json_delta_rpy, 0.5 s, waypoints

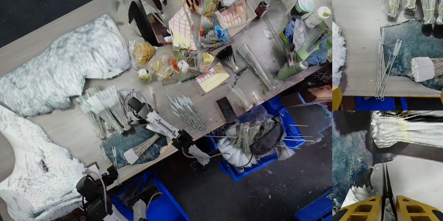R 433 -13 72, -5 21 -98, 92 -37 -13, 13. L 273 280 297, 45 1 -89, 1 -100 -1, 94. Camera 286 -95 1341, 10 -5 -99, -49 -87 0

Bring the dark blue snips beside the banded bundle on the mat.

{"right": {"position": {"x": -74.6, "y": 106.4, "z": -2.7}, "rotation": {"roll": 0.9, "pitch": -1.3, "yaw": 21.8}, "grip": 0.00}, "left": {"position": {"x": 0.0, "y": 0.0, "z": 0.1}}}
